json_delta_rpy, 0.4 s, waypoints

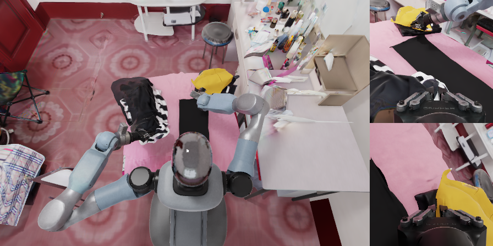R 717 -61 75, 77 7 -64, 59 -45 67, 9. L 311 209 200, 45 -65 -61, -70 -68 22, 10. Camera -161 13 1259, 45 2 -89, 3 -100 -1

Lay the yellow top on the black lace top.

{"right": {"position": {"x": -3.2, "y": 3.6, "z": -4.2}, "rotation": {"roll": -0.5, "pitch": 0.4, "yaw": 0.0}, "grip": 0.00}, "left": {"position": {"x": -0.1, "y": 0.0, "z": -0.1}, "grip": 0.00}}
